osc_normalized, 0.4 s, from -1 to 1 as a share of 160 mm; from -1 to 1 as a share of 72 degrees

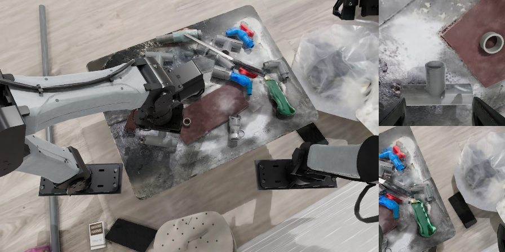R 271 -335 323, 47 -2 -88, -2 -100 1, 98. L 127 67 71, 0 0 -100, -17 -99 0, 59. Camera -90 15 731, 31 -3 -95, -3 -100 2

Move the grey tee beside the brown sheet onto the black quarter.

[0.000, 0.000, 0.000, 0.000, 0.000, 0.000, -1.00, -0.012, 0.009, -0.208, 0.002, -0.002, 0.005, -0.03]
